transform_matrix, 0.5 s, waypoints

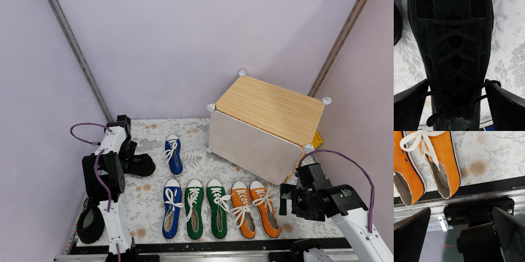R 130 -282 170, 33 -3 -94, -18 -98 -4, 86. L 427 395 81, 8 37 -93, 98 -22 0, 77. Camera -110 64 894, 66 -1 -75, -2 -100 0
right matrix: 0.927 -0.185 0.328 0.130 -0.187 -0.982 -0.025 -0.282 0.327 -0.038 -0.944 0.170; gripper: 0.086
left matrix: 0.206 0.975 0.081 0.427 0.903 -0.221 0.369 0.395 0.377 -0.003 -0.926 0.081; gripper: 0.077

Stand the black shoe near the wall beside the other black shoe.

right matrix: 0.927 -0.183 0.326 0.130 -0.186 -0.982 -0.025 -0.282 0.325 -0.038 -0.945 0.169; gripper: 0.087
left matrix: 0.719 0.591 0.365 0.317 0.571 -0.802 0.175 0.375 0.397 0.082 -0.914 0.148; gripper: 0.036
